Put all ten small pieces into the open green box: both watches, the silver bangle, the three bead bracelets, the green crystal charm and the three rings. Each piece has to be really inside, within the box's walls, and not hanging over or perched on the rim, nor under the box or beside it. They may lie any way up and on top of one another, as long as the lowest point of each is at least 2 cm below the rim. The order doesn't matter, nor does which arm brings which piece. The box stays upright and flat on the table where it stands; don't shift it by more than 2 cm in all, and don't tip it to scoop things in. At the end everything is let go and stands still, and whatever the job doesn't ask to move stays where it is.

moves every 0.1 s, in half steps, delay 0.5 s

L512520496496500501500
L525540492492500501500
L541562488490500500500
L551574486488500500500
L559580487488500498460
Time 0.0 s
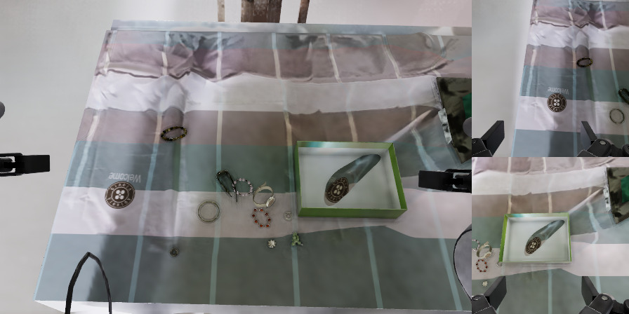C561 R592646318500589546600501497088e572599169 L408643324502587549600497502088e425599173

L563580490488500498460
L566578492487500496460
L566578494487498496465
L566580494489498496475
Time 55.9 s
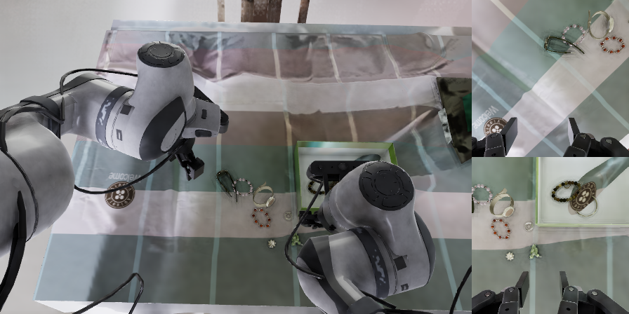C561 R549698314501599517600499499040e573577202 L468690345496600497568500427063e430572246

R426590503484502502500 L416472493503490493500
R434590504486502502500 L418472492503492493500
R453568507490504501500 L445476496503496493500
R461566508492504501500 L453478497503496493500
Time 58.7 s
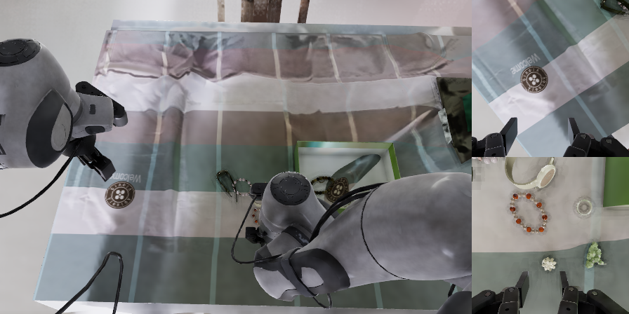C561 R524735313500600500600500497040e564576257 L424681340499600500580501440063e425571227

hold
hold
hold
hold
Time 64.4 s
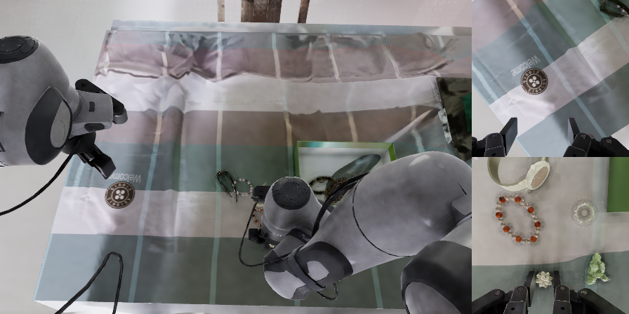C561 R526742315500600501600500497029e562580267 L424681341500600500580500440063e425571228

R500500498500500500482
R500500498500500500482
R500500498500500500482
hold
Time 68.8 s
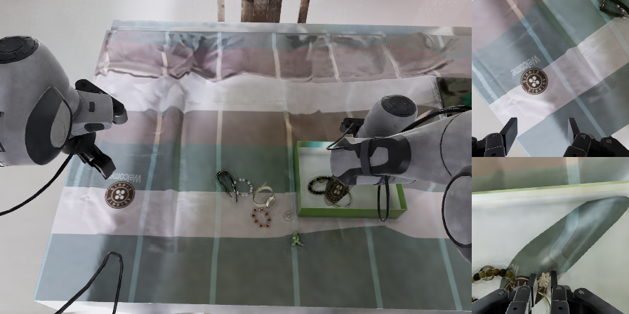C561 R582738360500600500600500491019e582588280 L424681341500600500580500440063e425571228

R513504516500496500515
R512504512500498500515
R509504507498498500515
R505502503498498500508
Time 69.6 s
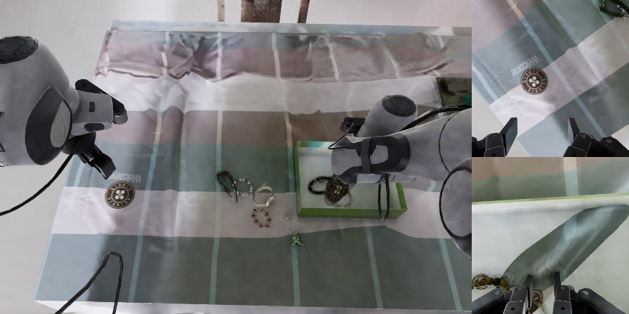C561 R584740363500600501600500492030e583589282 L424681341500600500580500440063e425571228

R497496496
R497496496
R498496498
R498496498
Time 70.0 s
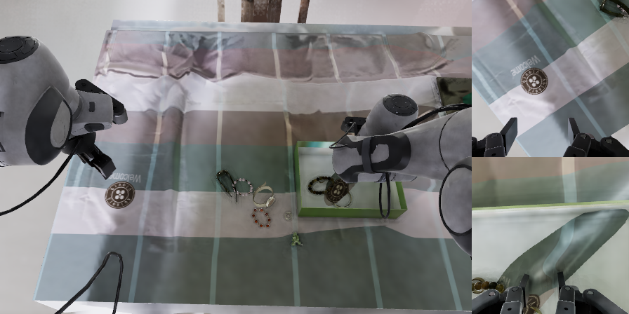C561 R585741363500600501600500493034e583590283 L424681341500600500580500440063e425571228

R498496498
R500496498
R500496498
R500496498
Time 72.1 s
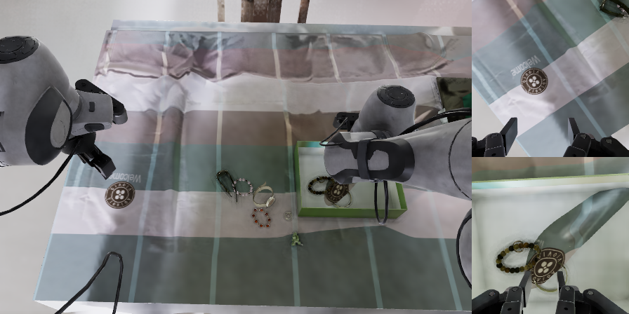C561 R573724354500600499600500493034e578580267 L424681341500600500580500440063e425571228

R430502426502508502509
R428512428502506502500
R431528434502506502500
R434540441505508503500
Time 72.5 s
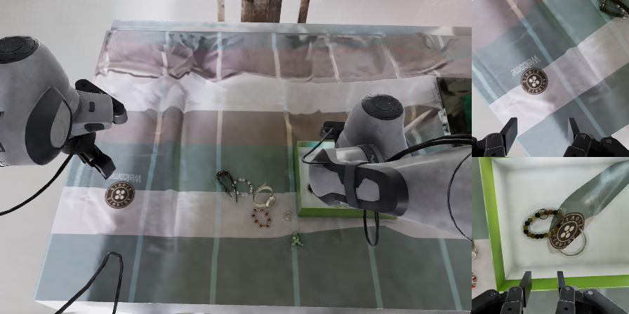C561 R562716341501600499600499493035e573574252 L424681341500600500580500440063e425571228

R440554450507508503500
R447560459507508503500
R460554474505506503500
R470554486505504503500
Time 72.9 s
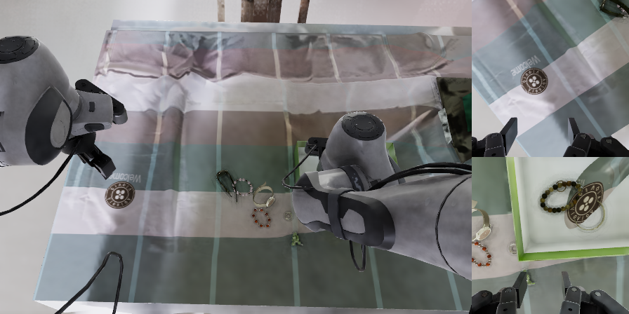C561 R552716330501600498600498491045e570572245 L424681341500600500580500440063e425571228

R475552498505504503500
R478552503505504503500
R478548503503504504500
R480542503
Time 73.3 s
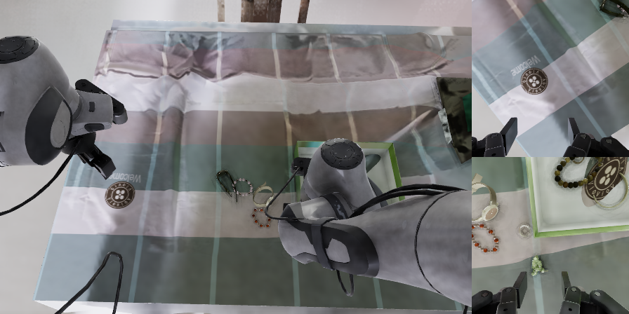C561 R545723321502600498599498490045e568572244 L424681341500600500580500440063e425571228

R483534507
R485530510503502504500
R488528512505502503500
R488528514505504503500
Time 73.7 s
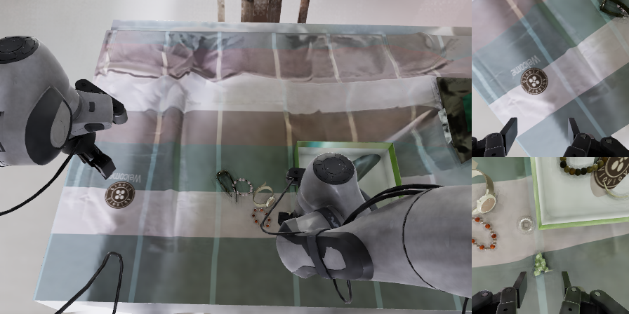C561 R543729318502600499599498489045e568573249 L424681341500600500580500440063e425571228

R488530514503504504500
R488526512503504504500
R486520512503502504500
R484514515503502504500
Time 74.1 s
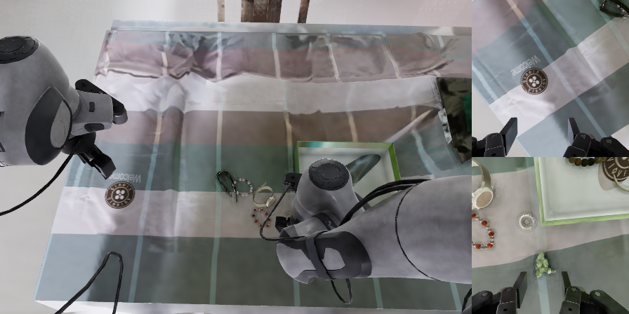C561 R542733317502600498599498489045e568575254 L424681341500600500580500440063e425571228

R484510517505502503500
R484508517505502503500
R486508516505502503500
R488510512
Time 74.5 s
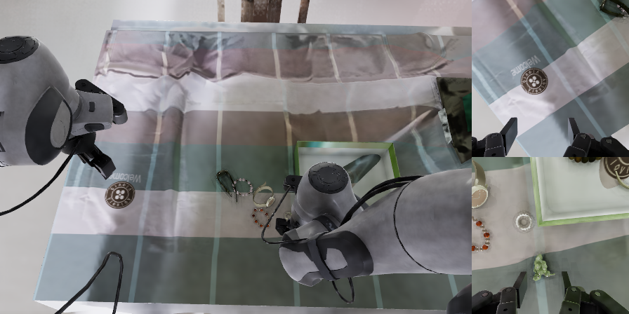C561 R543735317502600498599498489045e568576257 L424681341500600500580500440063e425571228

R493508509
R497506505
hold
hold
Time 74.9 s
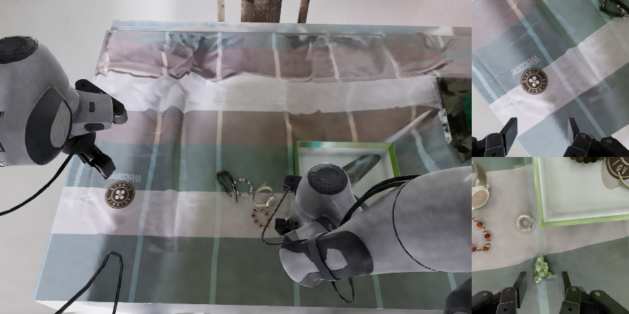C561 R542736318501600499599499489045e568576258 L424681341500600500580500440063e425571228

hold
hold
hold
hold
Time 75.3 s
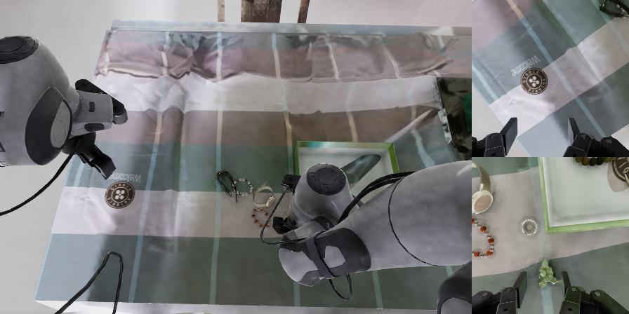C561 R541737319500600500599500488045e568577260 L424681341500600500580500440063e425571228

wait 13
R504500497
R504500499498502500500
R504508501
R504514501
R504520501
R502526502
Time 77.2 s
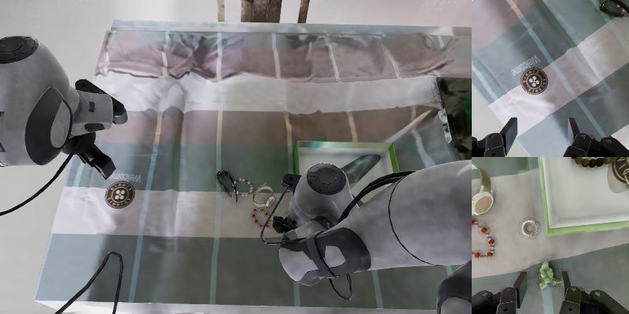C561 R541737319500600500599500488045e568577260 L424681341500600500580500440063e425571228

R500530502
R497532505
R497528505
R495524507
R495518509
R495516509
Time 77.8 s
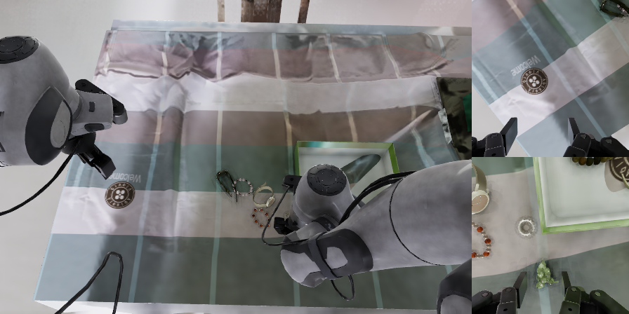C561 R542737319501600500599499488045e568577261 L424681341500600500580500440063e425571228

R495514509
R496514511
R495514509500500502460
R495512509500500502460
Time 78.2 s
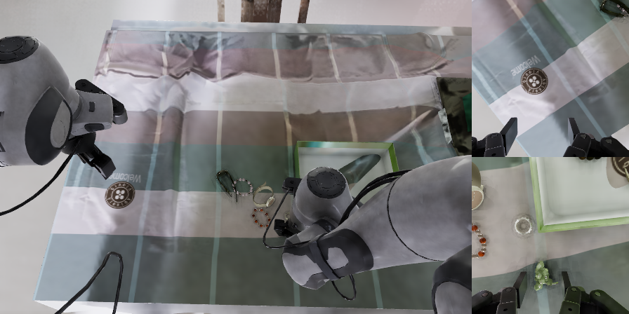C561 R542739318501600500599499488045e568578263 L424681341500600500580500440063e425571228

R497508507500500502460
R499504504500500500468
R500500502500500500477
R500498500500500500481
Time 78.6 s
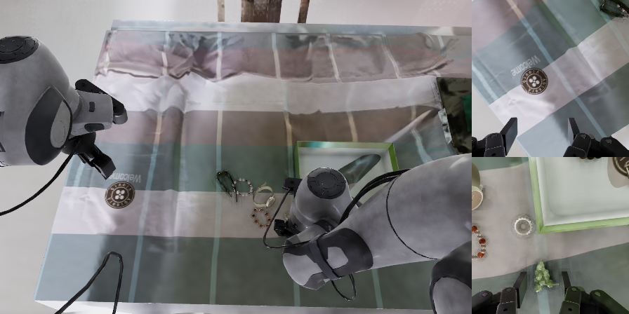C561 R542740318501600500599499487044e568578264 L424681341500600500580500440063e425571228

R500498498500500500482
R500498498500500500482
hold
hold
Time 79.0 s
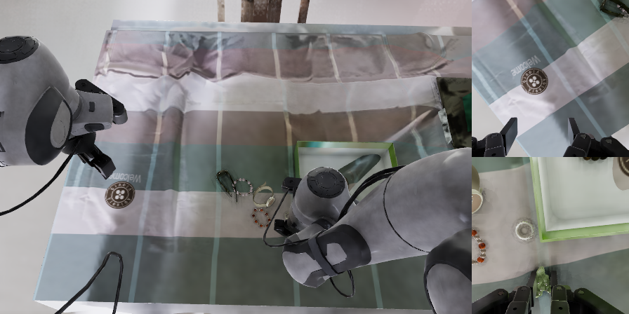C561 R541742319500600500599500487019e568579266 L424681341500600500580500440063e425571228

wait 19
R503474493
R500450490
R504420487500482498490
R508398487500462498490
R518394501502450498490
R524398514502444498490
R531410530502442498490
R532420538502440498490
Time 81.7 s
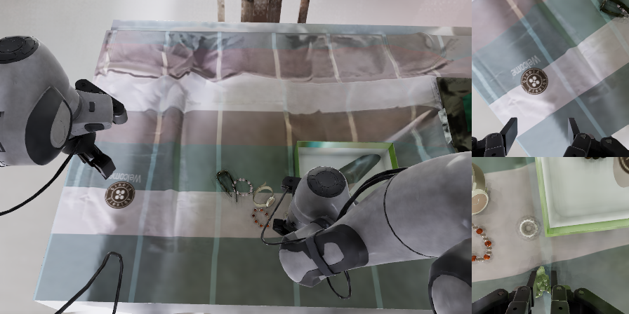C561 R540739319499600500599501486019e568578262 L424681341500600500580500440063e425571228

R532432554500440500490
R534440566498440500490
R536460577498442500490
R539476585498440500490
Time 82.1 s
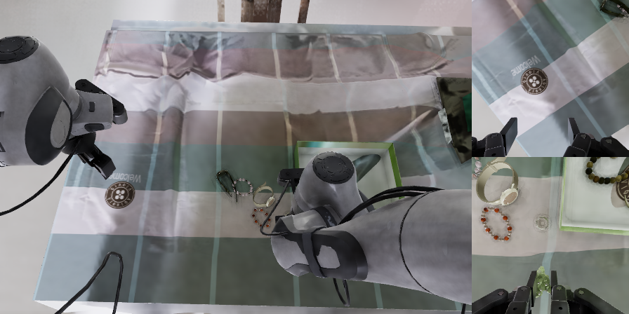C561 R541725319499600500600501509019e567573246 L424681341500600500580500440063e425571228

R542498589498440498490
R544516590496440499490
R542534591494440499490
R540546593494440499490
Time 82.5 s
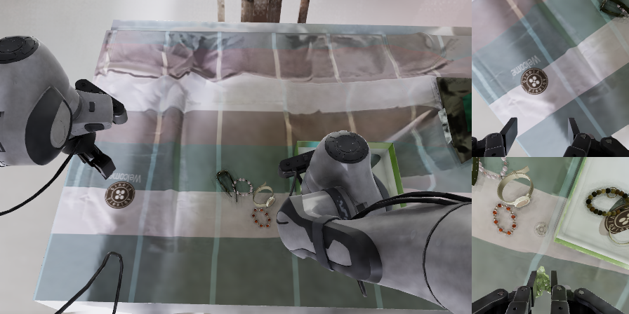C561 R545715325500600501593500537019e568572238 L424681341500600500580500440063e425571228

R540554593494440499490
R538560593496440499490
R536568590498440498490
R533576586498440498490
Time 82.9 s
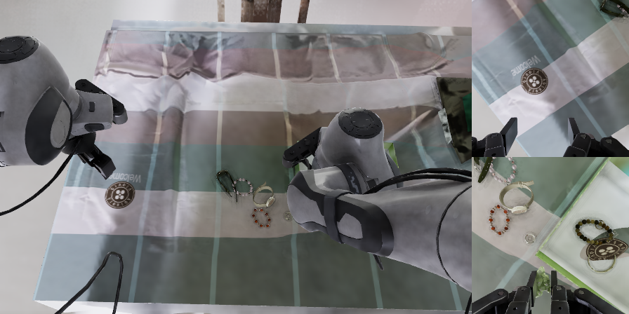C561 R550712335499600503579499562019e570572243 L424681341500600500580500440063e425571228

R525562569500456498490
R521566560500464500490
R518562552500470500490
R517562546502472500490
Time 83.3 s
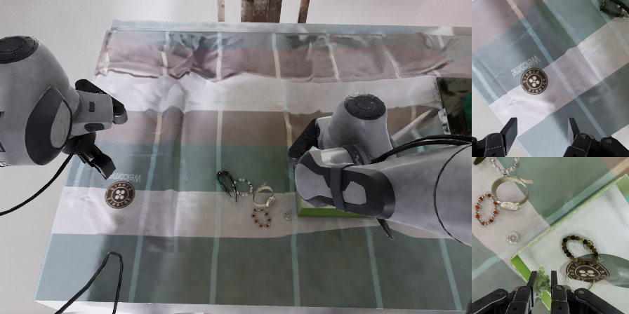C561 R555716344499600500558500581019e572575255 L424681341500600500580500440063e425571228

R519558544502476500490
R516546538502482500490
R515540532502488498490
R513538530502492498490
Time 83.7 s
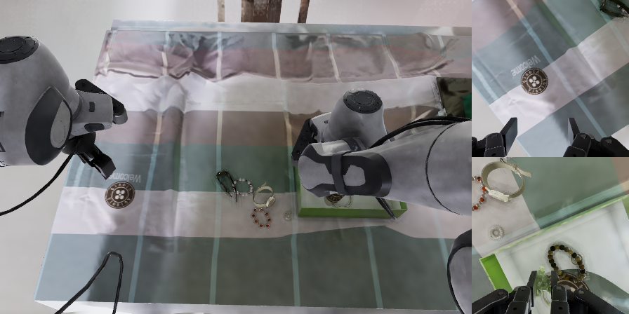C561 R558724351499600499540501592019e574579266 L424681341500600500580500440063e425571228

R512536526502492498490
R512538526502494498490
R512540526502494498490
R512540526
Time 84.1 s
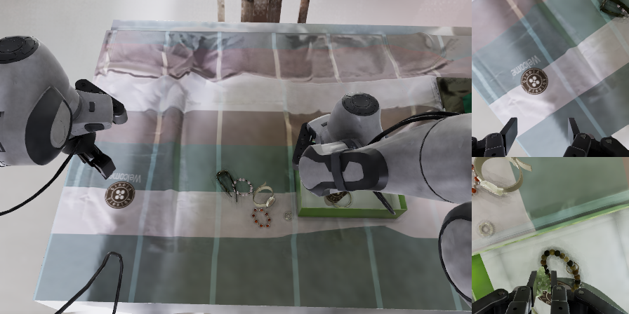C561 R559729353499600499531502595019e575582271 L424681341500600500580500440063e425571228

R510536525
R510530525
R508524523
R508520523
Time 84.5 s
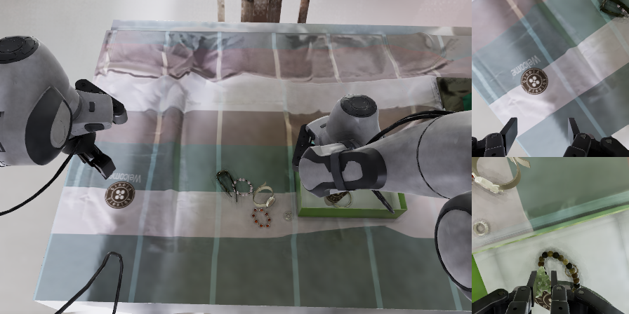C561 R559732354499600498530502595019e575583274 L424681341500600500580500440063e425571228

R508518523
R510518523504496497515
R507516519502498500515
R504514512502500500515
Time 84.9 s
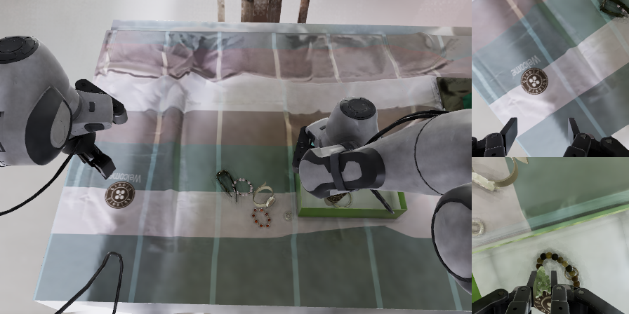C561 R559735354499600498530502595019e576584276 L424681341500600500580500440063e425571228

R501508506500500500508
hold
hold
R500494498
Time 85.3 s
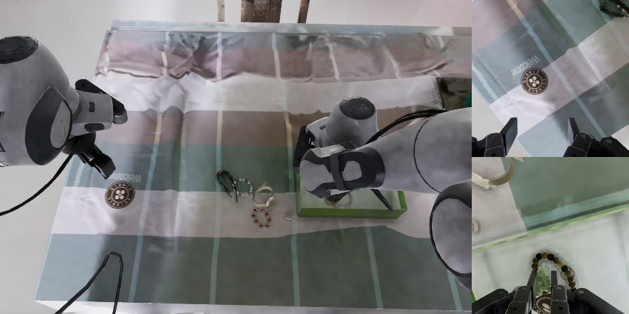C561 R560735356500600499528501596022e576585277 L424681341500600500580500440063e425571228

R500496498
R501496496
R501496496
R501496496
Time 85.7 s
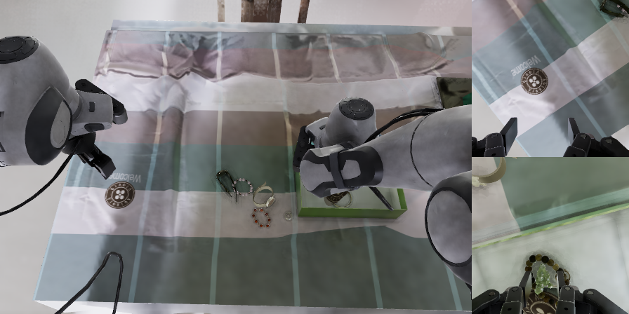C561 R560737357500600499528501596034e576587279 L424681341500600500580500440063e425571228

R501496496
R501496496
R501496496
R501496496
R501496496
R501496496
R501496496
R501498496
R501500494
R501500494
R501500496
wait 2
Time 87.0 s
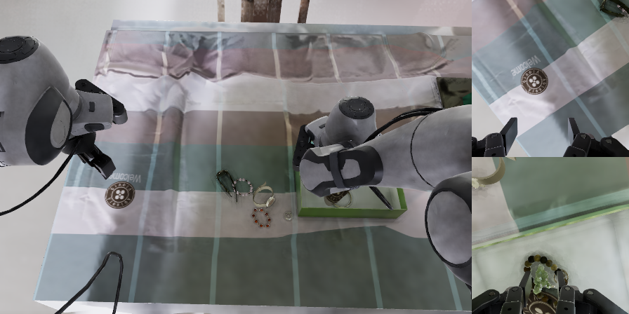C561 R560737358500600500528500596034e576586279 L424681341500600500580500440063e425571228

hold
hold
R495478497
R493454495
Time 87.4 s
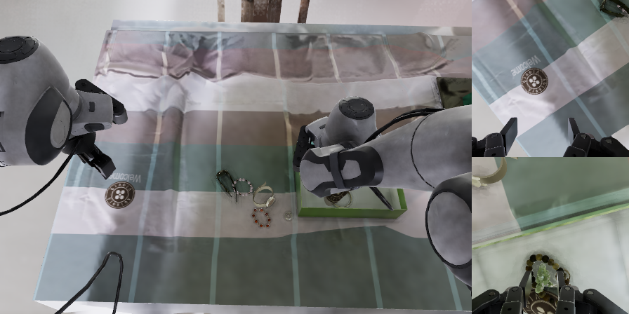C561 R560737357500600499528501596034e576586278 L424681341500600500580500440063e425571228

R473414480499494492500
R454382464497486482500
R425376443496480472500
R408380427495476466500
R407426423497476468506
R418468429498480472506
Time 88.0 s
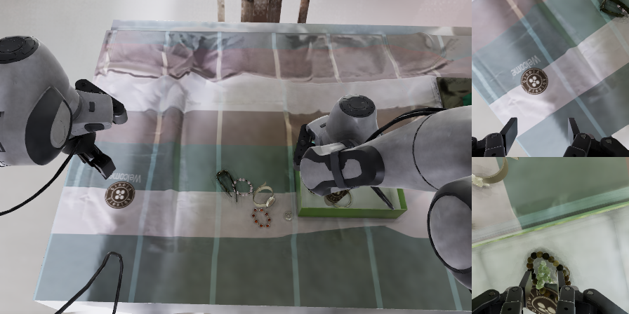C561 R560734357501600499528501596034e575585276 L424681341500600500580500440063e425571228

R436516441498482476506
R446546450499484478500
R458570460499484478500
R463582469497484480500
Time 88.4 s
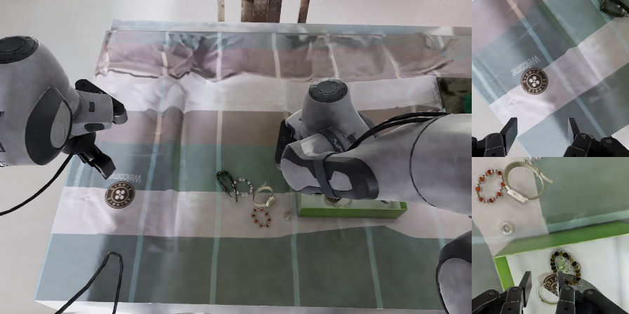C561 R550717349513599496519501598034e570578264 L424681341500600500580500440063e425571228

R471572484498488486500
R483568494499492490500
R490560503499494494500
R491556509499494496500
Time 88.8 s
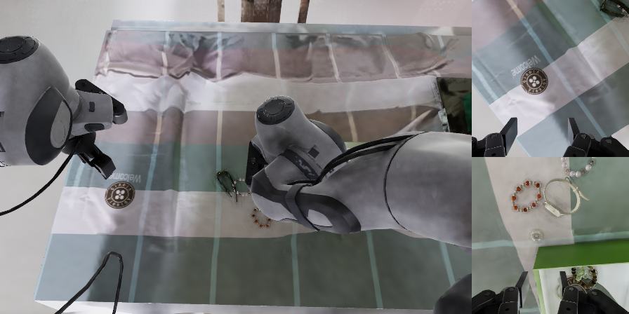C561 R540716339527596497510500599040e566577259 L424681341500600500580500440063e425571228

R490552512
R486548514
R485544519
R485540520
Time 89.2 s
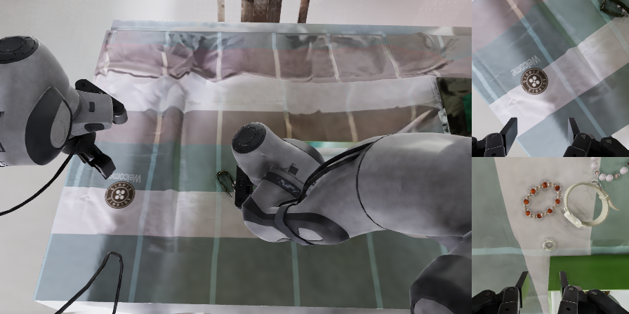C561 R538725333536593498505500600040e563579264 L424681341500600500580500440063e425571228

R485538520
R485536520
R485536519
R483532519
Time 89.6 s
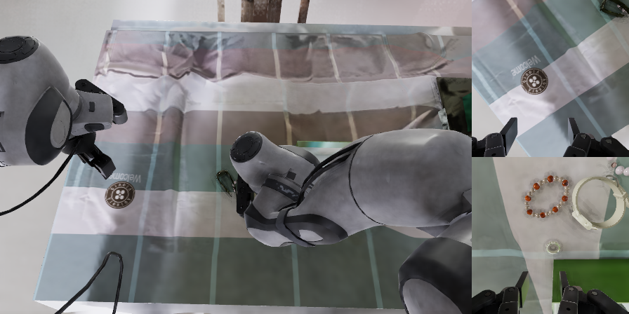C561 R540730332538592497504501600040e562581268 L424681341500600500580500440063e425571228

R480528517
R478524517
R479520519
R479520519
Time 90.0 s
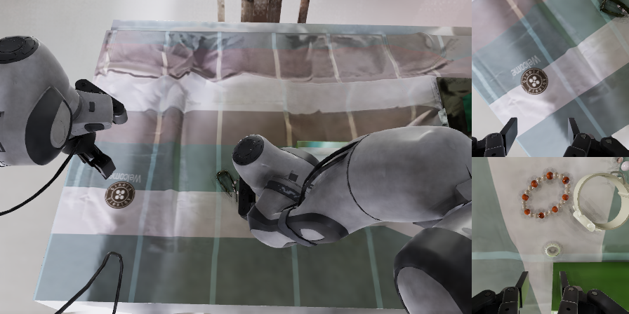C561 R541733332538592497504501600040e562582270 L424681341500600500580500440063e425571228

R479520519
R482518515
R487514510
R493508505
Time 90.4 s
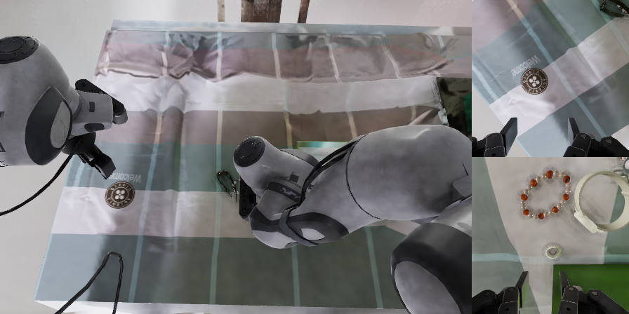C561 R542734332538592497504501600040e562583271 L424681341500600500580500440063e425571228

R498502502
hold
R502496500
R502494500
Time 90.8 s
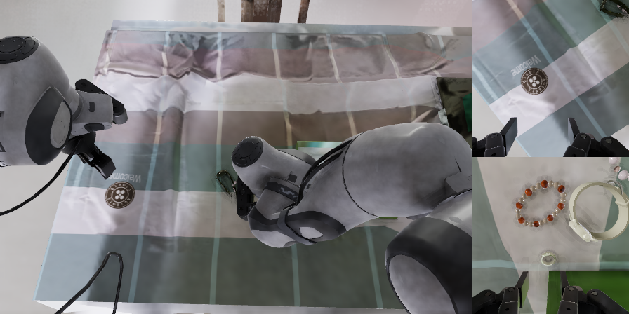C561 R539736334537593498503501600040e561584273 L424681341500600500580500440063e425571228

R502494498
R502496498
R502496498
R502496498
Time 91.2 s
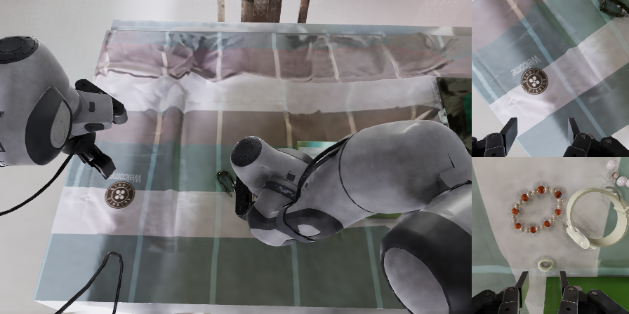C561 R539737335537593498503501600040e561585274 L424681341500600500580500440063e425571228

R502496498
R502496498
R502496498
R502496498
R502496498
R503498495
R503498495
R503500495
R501500496
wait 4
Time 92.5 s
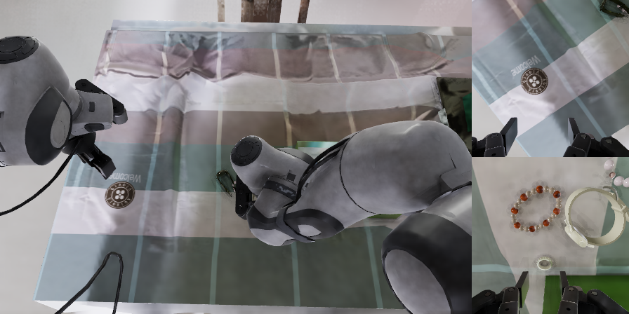C561 R539736335537593499503500600040e561584274 L424681341500600500580500440063e425571228

R500502500500498498500
R502502498
R502510498
R502516500
R502520500
R500526502
R498532502
R497534505
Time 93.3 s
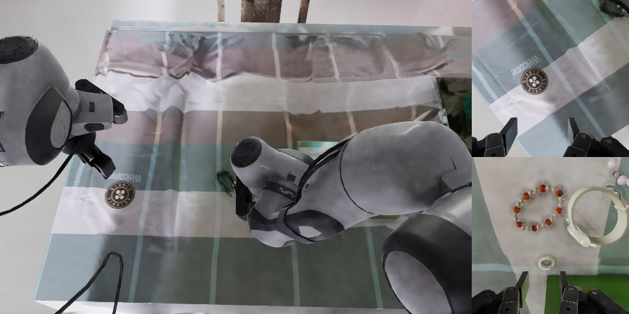C561 R539736334537593499502500600040e561584273 L424681341500600500580500440063e425571228

R495530505
R495524507
R493520509
R493516509
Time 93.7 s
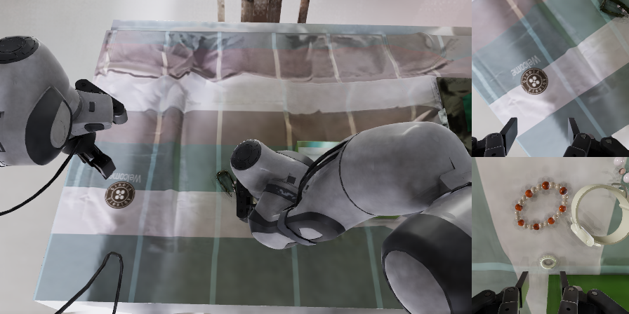C561 R540737334538593499502500600040e561584274 L424681341500600500580500440063e425571228

R493514509
R495512509
R495508507
R497504505
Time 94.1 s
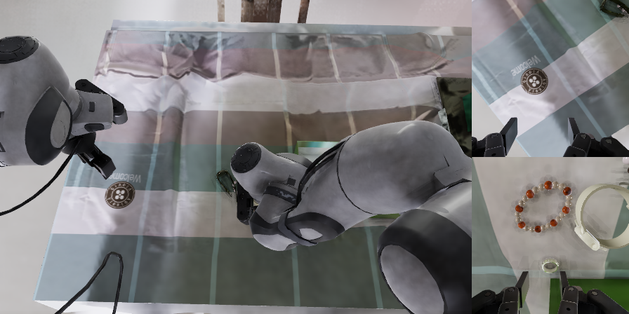C561 R540739333538592499502501600040e561585275 L424681341500600500580500440063e425571228

R498500502500500500460
R500498500500500500460
R502496500500500500462
R502496498500500498472
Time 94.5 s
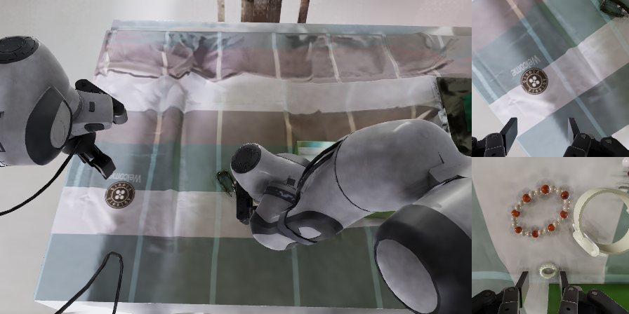C561 R539741334537593499502501600040e560586276 L424681341500600500580500440063e425571228

R502498498500500498481
R502498498500500498482
R504498497500500498482
R504498499
